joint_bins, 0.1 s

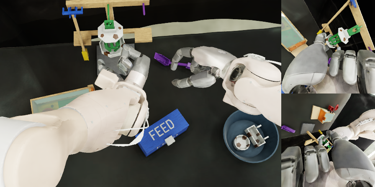R joints 127 -53 -52 105 -37 -7 -5, 481 -118 246, -5 68 -73, -98 11 16, 31, tips -46 -77 199, -43 -116 199, -22 -78 97, -3 -80 91, 16 -86 80. L joints 130 4 -61 96 -116 23 -32, 567 38 238, 84 49 -22, 48 -87 -10, 67, tips -54 59 199, -51 139 199, -25 79 98, -3 80 93, 15 86 83. Camera 169 10 1055, 32 -4 -95, -12 -99 0

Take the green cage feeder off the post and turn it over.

128 128 128 128 128 128 128 89 128 128 128 128 128 128 128 128 128 128 128 128 128 128 128 110 134 133 105 126 145 128 180 128 128 128 128 128 128 128 128 128 128 128 128 128 128 128
